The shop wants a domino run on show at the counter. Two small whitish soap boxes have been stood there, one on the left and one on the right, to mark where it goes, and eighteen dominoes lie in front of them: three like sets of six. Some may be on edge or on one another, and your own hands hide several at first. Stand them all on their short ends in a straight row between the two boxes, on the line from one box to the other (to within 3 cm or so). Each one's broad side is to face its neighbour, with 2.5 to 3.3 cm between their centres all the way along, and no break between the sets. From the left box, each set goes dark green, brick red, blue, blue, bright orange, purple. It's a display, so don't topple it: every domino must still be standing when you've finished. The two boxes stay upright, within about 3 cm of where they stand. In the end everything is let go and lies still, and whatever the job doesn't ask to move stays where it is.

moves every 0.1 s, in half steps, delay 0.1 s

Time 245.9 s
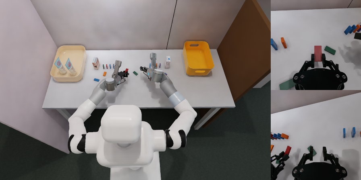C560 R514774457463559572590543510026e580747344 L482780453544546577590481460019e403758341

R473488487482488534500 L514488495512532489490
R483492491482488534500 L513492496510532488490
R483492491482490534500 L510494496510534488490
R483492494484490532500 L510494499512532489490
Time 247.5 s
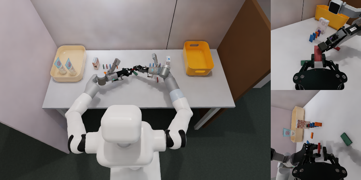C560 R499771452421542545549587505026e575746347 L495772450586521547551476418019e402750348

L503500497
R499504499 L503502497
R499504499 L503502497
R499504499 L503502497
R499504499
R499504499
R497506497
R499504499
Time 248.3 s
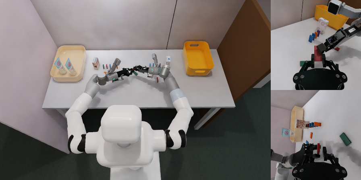C560 R500771452421542545550587505026e576746347 L495772450586521547551476417019e402750348

hold
hold
R497504500500498500475
R496504501499498499475
R497504500499498499486
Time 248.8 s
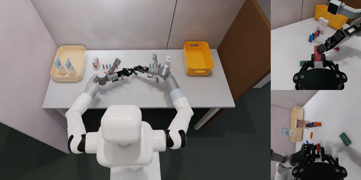C560 R500771452421543544550587505006e576746348 L495772450586521547551476417019e402750348

R496500498500498500495
R496502498500500500495 L499500499500500500517
R496502498500500500495 L499500499500500500517
R508502506 L487500493500500500514
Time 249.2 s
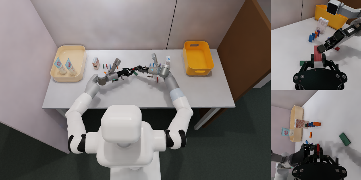C560 R500771452421543544549587505006e576745348 L495772449586521546550476417033e401750347

R520502512500500497495 L475502488
R535504519506504486495 L457504483499494501500
R541504522513508476495e524480499 L447504482498488504500
R546508522515512469495e527484494 L444512485496482507525
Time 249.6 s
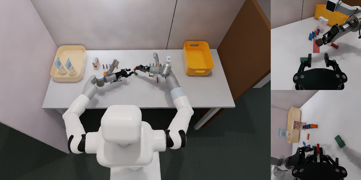C560 R505772456426547548557582507006e577743348 L489772446584523550554476419035e396751343

R546514519516510465495 L445516486494476508525
R541516517518510466495 L445520489494470511516
R541520514518512466495 L446524490493466513500
R539526512518512466495 L451526492493466513500
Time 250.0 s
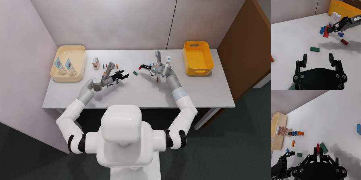C560 R515775460445557561576564510006e581742347 L477776445569532565572478435060e389753335

R536530512515510466495 L452528493493466513500
R528528512515510466495 L458526496493464513500
R522522512518512466495 L466522496493464513500
R513520507516510468495 L479516495493466513500
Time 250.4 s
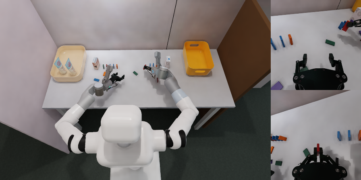C560 R523781464469559574592538509006e581743346 L467782445541543580591485461060e389758331

R506520506516510468495 L485514495491466511500
R504516510516510468495 L487512495491466511500
R501518510515510466495 L486512497493466513500
R500516514515510469495 L487512498494466511500e559534504
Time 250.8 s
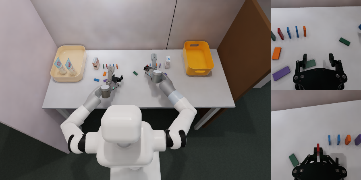C560 R526784467490555583599513503006e578745347 L462785445514550585599494487060e397763331

R495514515515508472495 L487516495493468510500e562530504
R496510510509504483495 L493514496494482503500
R493508507502502493495 L493512498497490503500
R500506511 L483512500497486506500
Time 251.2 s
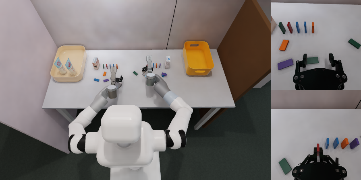C560 R526786469499551586600502500006e574745349 L460787444500553585600498501060e405766332

R498506513503500497495 L487514498496486504500
R500504508 L493510498497492503500
R498506507e487508501 L490510501499494501500
R497506511e484506504 L486512500499494501500
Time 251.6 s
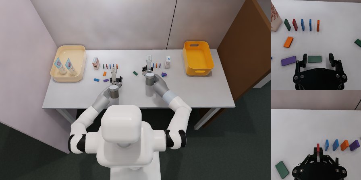C560 R526787471499550587600500501006e572745350 L459788444495554584600499506060e407767333

R498508510 L486512497
R500502506 L490508498
L492504500e507506496
L491502503e507504496
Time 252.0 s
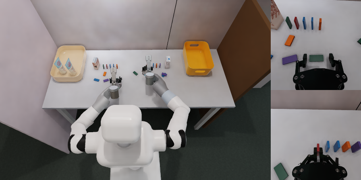C560 R526788472499550586600501500006e571746350 L458789444494554584600500507060e407768332

hold
hold
L497502500
L497502500
L497502500
L497502500
L497502500
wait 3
R500508506 L497512503
R500514511 L497524506
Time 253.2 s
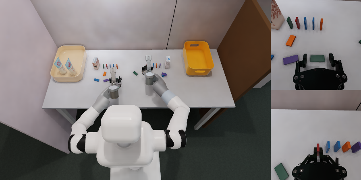C560 R526788473499550587600501500006e570746350 L457790444494554584600500508060e408768331

R500518511 L498532504
R498518510 L498530504
R497516506 L500522503
R496512504 L501514501
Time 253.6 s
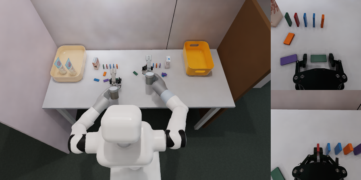C560 R526791475500550587600501500006e568746351 L457795445493554584600500508060e408768331

R497508503499500499514 L503506500500500500460
R497506500499500499514 L503502500500500500460
R497506497499500499510 L501502499500500500460
R499506496 L501502499500500500460
